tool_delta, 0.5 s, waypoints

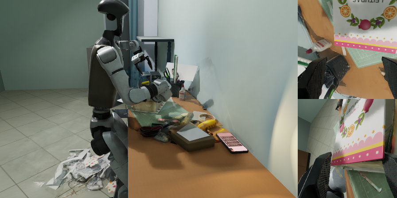R 14 329 1019, -32 35 88, 68 73 -4, 53. L -16 232 1212, 46 87 -18, -84 49 24, 62. Camera 430, 0 32 95, 100 0 0

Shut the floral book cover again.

R494517500497499501499 L497497498501498500502
